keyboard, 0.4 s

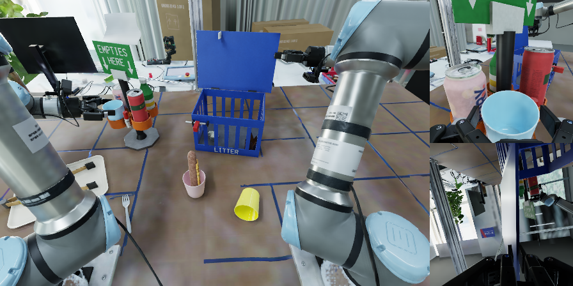R 231 320 833, -100 -2 9, -8 -20 -98, 13. L -396 454 699, 87 28 42, 44 -2 -90, 84. Camera 651, -1 68 73, 100 2 0

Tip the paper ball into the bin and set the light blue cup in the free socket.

R> x1 L> a13 r14 s8
